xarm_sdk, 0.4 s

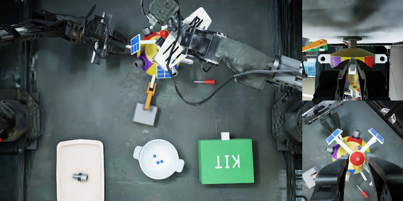R 211 -21 235, 39 41 -82, 74 -67 1, 24. L 226 78 63, -22 -93 -29, 97 -23 0, 8. Camera -2 2 907, 8 1 -100, 0 -100 -1
right.set_servo_cartesian([210.7, -20.9, 235.5, 179.1, -34.7, 48.2])
right.set_gripper_position(341)
left.set_servo_cartesian([226.0, 77.6, 62.5, 179.7, 72.9, 76.3])
left.set_gripper_position(114)

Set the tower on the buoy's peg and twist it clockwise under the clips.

right.set_servo_cartesian([206.6, -15.1, 218.6, 179.8, -35.7, 48.8])
right.set_gripper_position(0)
left.set_servo_cartesian([225.7, 77.5, 62.5, 179.7, 73.0, 76.2])
left.set_gripper_position(0)
